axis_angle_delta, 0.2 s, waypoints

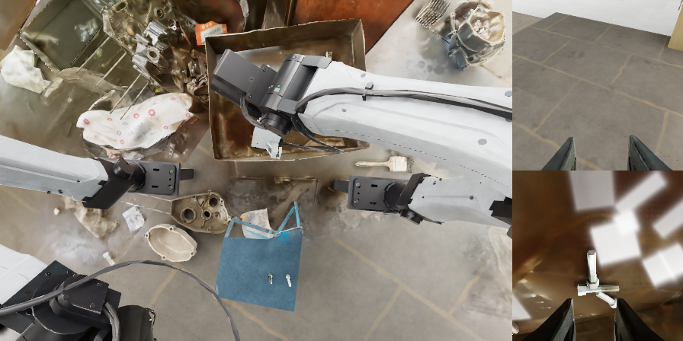R 196 -8 438, 36 3 -93, 9 99 6, 28. L -311 139 646, -94 3 -35, 2 100 1, 35. Camera 39 5 933, -1 3 -100, 7 -100 -3

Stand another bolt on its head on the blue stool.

right position: 1.0 0.2 -0.4; rotation: -0.03 -0.91 -0.41 1.2; gripper: 2.8
left position: 0.0 0.0 0.0; gripper: 3.5
